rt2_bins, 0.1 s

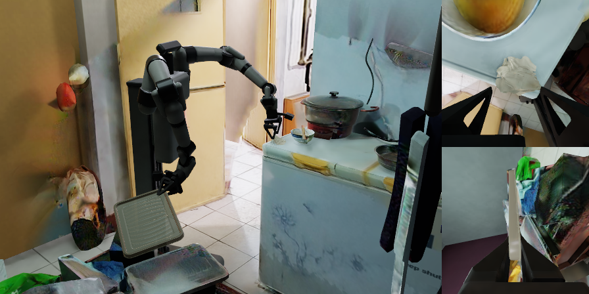R 134 -391 -22, -25 -92 -31, 8 30 -95, 14. L 426 318 41, 17 0 -99, 1 -100 0, 89. Camera 870 -1716 726, -32 88 -34, 94 34 0

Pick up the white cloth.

0 128 128 128 128 128 128 255 128 128 129 128 128 128 2
